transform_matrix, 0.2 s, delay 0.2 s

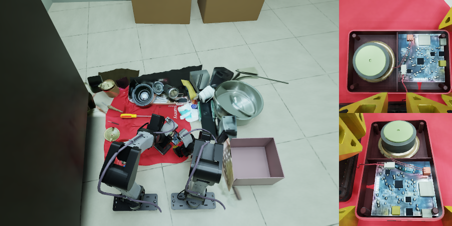R 289 -87 18, 59 56 -59, 68 -73 -1, 69. L 307 -18 48, 36 -38 -85, -73 -68 0, 14. Camera -152 -36 997, 54 0 -84, -2 -100 -2
right matrix: 0.436 0.680 0.589 0.289 0.393 -0.733 0.555 -0.087 0.809 -0.011 -0.587 0.018; gripper: 0.069
left matrix: 0.583 -0.730 0.356 0.307 -0.621 -0.683 -0.384 -0.018 0.524 0.003 -0.852 0.048; gripper: 0.014

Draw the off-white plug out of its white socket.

right matrix: 0.437 0.680 0.589 0.289 0.393 -0.733 0.555 -0.087 0.809 -0.011 -0.587 0.018; gripper: 0.060
left matrix: 0.584 -0.731 0.352 0.307 -0.623 -0.682 -0.383 -0.019 0.521 0.005 -0.854 0.046
